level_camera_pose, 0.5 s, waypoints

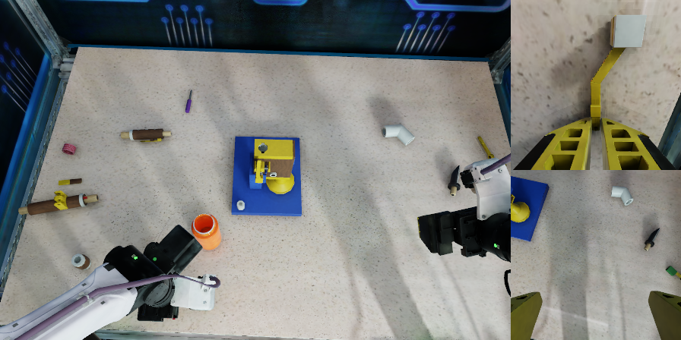R 323 598 202, -13 82 56, 97 0 23, 91. L -167 813 105, 0 100 1, -1 1 -100, 6. Camera 826, 1 90 43, 100 -1 0
R581650300487582556597500523091 L458703276500600501499501400006

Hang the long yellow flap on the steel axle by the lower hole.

R574647315475570567593496538027 L462691277507600498508498400000
